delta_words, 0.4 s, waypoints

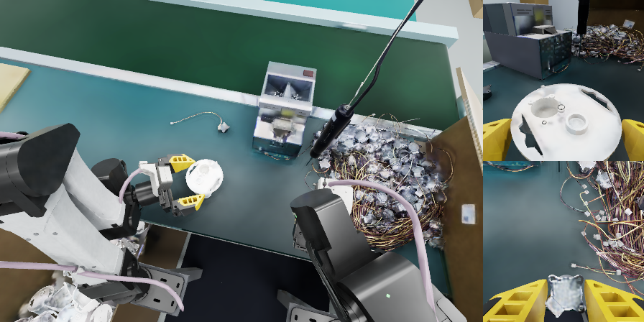R 147 480 81, 12 87 49, 98 -2 -21, 29. L -117 536 191, 94 8 32, 33 -2 -94, 86. Camera 596, 0 91 41, 100 1 0

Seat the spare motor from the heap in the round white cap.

R left 152 up 4 away 89 tipnear 2 ccw 25 tipleft 1 close 4 L right 0 tipaway 0 close 7
